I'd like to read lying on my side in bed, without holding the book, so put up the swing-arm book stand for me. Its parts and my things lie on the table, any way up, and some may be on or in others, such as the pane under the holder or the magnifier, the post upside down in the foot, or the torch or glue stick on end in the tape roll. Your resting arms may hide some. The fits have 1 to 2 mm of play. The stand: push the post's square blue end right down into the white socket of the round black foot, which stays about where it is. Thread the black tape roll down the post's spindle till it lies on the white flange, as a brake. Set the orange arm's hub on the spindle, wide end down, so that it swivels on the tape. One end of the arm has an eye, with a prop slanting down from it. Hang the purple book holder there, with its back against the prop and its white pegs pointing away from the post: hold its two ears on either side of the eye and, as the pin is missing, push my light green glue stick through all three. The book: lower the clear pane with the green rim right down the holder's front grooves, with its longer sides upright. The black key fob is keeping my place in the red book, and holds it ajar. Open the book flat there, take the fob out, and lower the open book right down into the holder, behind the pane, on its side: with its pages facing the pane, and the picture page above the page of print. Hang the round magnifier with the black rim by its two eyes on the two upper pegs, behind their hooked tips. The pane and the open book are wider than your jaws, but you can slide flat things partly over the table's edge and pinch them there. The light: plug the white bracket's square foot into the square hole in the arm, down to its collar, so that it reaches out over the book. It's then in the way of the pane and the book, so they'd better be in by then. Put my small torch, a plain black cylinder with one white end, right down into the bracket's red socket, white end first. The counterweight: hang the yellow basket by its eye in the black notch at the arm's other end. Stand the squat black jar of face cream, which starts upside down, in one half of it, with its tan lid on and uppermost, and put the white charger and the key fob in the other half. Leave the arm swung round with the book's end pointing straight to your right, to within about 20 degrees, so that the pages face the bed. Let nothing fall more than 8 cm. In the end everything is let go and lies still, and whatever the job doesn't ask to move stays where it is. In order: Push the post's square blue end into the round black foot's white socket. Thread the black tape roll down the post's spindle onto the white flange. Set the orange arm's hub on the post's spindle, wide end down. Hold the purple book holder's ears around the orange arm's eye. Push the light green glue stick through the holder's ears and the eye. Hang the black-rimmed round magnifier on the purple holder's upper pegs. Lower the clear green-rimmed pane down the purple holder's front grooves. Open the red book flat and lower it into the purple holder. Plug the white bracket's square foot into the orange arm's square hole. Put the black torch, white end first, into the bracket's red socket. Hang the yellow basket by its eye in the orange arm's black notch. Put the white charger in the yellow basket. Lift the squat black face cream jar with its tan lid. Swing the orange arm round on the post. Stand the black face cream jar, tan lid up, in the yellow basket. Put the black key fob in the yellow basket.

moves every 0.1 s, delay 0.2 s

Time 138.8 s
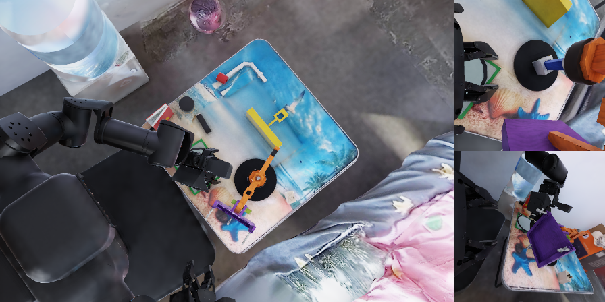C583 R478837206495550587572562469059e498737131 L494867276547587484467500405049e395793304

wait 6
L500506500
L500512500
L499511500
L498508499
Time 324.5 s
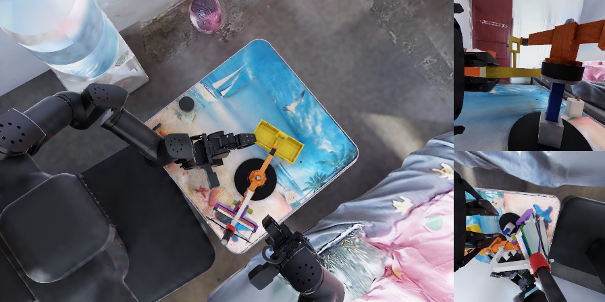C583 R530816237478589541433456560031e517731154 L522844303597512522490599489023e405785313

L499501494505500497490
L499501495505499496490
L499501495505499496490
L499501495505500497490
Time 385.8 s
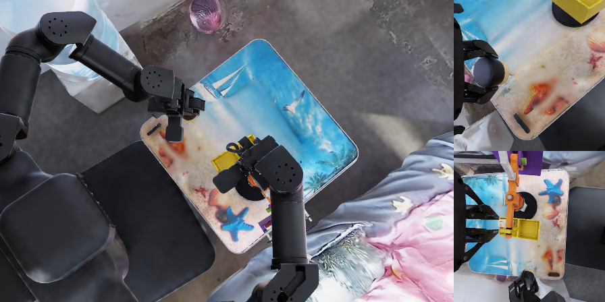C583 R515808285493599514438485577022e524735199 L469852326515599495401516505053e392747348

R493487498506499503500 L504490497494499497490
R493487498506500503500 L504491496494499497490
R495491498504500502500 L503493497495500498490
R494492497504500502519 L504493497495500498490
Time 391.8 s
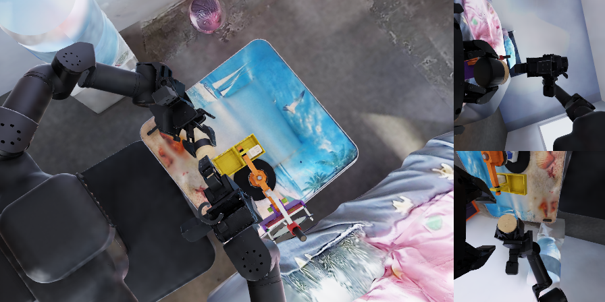C583 R489784275473570567445432549077e518735158 L485798285546479414419529450053e392774332

L502494498495499498490
L501496498497499499490
L501496498497500499490
L502495498496500498490e500507493
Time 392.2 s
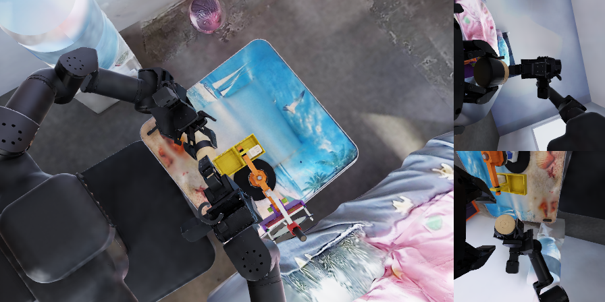C583 R489784275473570567445432549077e518735158 L486796284545473415419527448053e393776330

L502495498496499498490
L502496500496499499490
L502496499497499499490
L502496498497499499490
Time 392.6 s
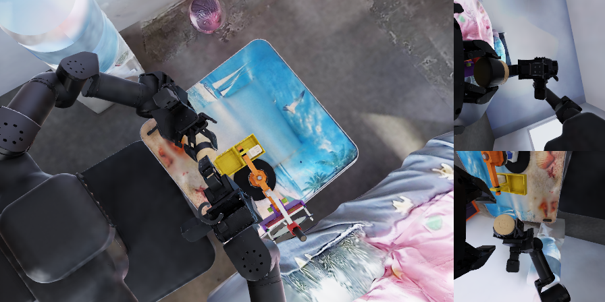C583 R489784275473570567445432549077e518735158 L486794283545467417420526446053e393778328

L501496498496499499490
L501495498496500498490
L501495498497500498490
L502495499497499499490
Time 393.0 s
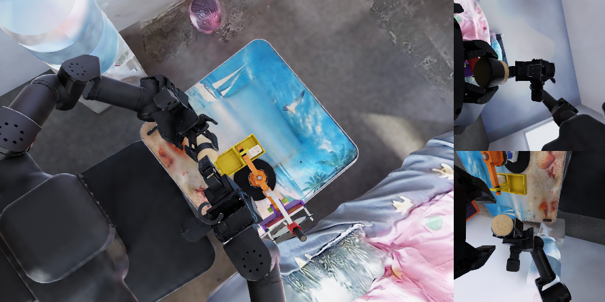C583 R489784275473570567445432549077e518735158 L487792282544463418420525445053e394779326

L501495499496499499490
L501496499
hold
hold
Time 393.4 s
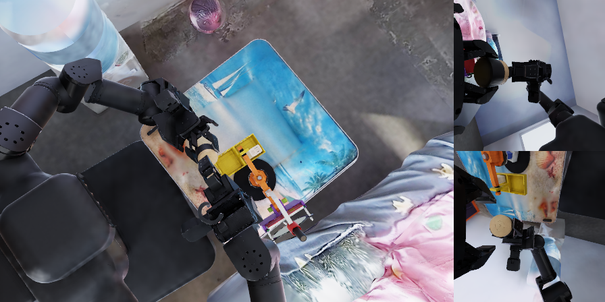C583 R489784275473570567445432549077e518735158 L487791281544459420421524444053e394780325

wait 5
R496507506499499501500
R493512511
R493512510
R495510507499499500500
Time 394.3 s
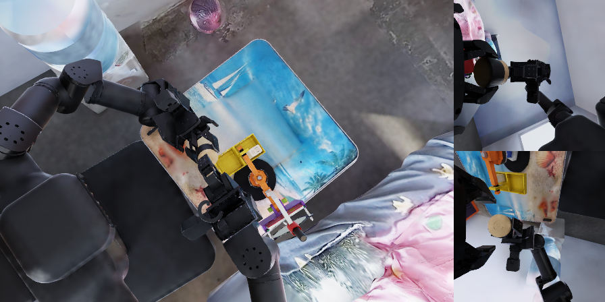C583 R488786278472570566445432549077e519736160 L487791281544459420421524444053e394781325

R496509507
R496508506
R497506504
R498505503
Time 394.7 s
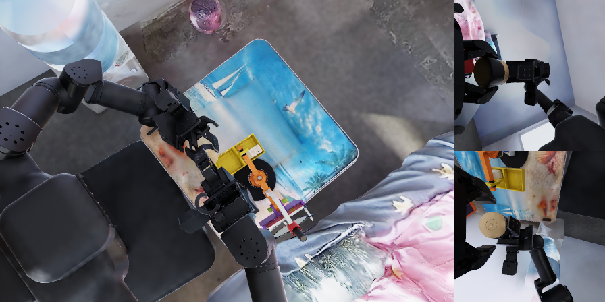C583 R486789281472570566445432548077e520738164 L487791281544459420421524444053e394781325

R499505504
R498506504
R498506504
R498505503
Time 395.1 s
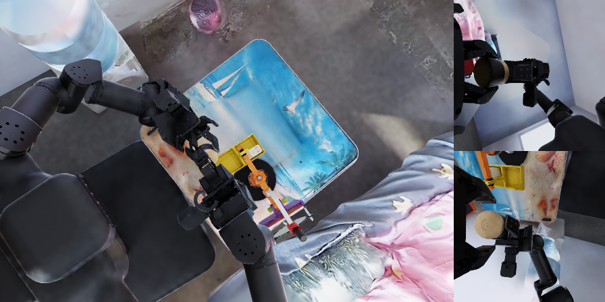C583 R486791283472570566445432549077e520740166 L487791281544459420421524444053e394781325

R499503502
hold
R500501500499500500460
R500500500499500500460
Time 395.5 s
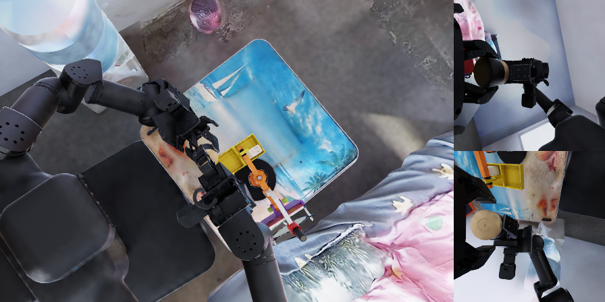C583 R485792283472570565445432549077e520740167 L487791281544459420421524444053e394781325

R500500500500500500460
R501500499500500500460
R501500499500500500460
R500500499500500500460
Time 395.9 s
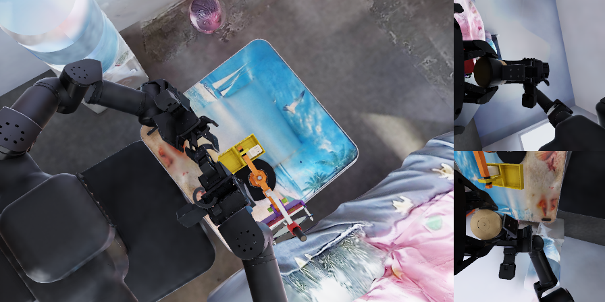C583 R485792284472570565445432549053e521741167 L487791281544459420421524444053e394781325

hold
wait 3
L500500500500500500519
L500500500500500500519
L500501500500500500517
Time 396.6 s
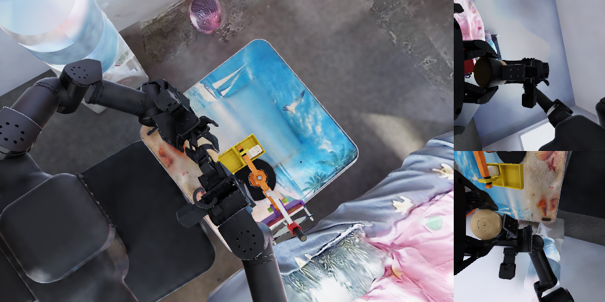C583 R485792283472570565445432549052e521740167 L487791281544459420421524444054e394781325

L500501500500500500506
hold
hold
hold
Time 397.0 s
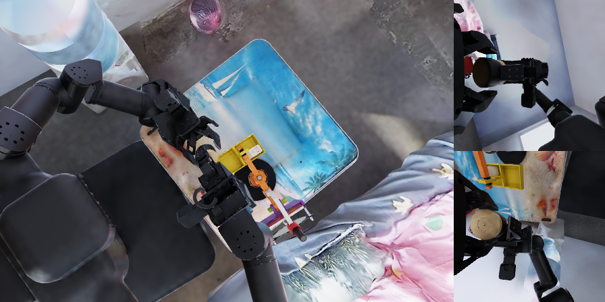C583 R485792283472570565445432549052e520740167 L487791281544458421421524443071e394781325

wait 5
L497503505
L495505509
L494507512
L493507513
L495505511
L495505510501500501500
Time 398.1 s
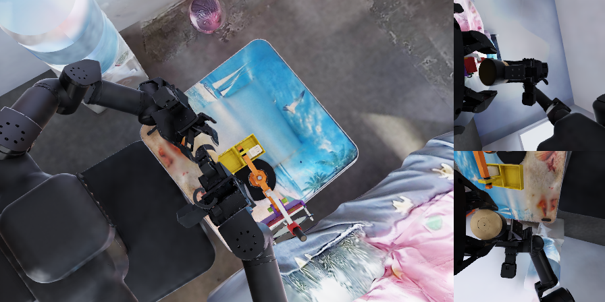C583 R485792283472570565445432549052e520740167 L485793285544458420421524444071e394781324

L494506511502500500500
L493508513503500500500
L494507511
R503506500496501499490 L495506508504501500500
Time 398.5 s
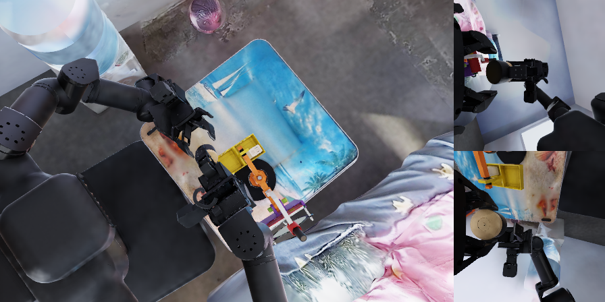C583 R485792283472570565445432549052e521741168 L483795289543460419420525445071e393781325

R505512500493502498490 L495505504507502500500
R507513501492503497490 L496504504509502500500
R507513501492503497490 L496504504509502500500
R504508501496501498490 L498502502505502500500
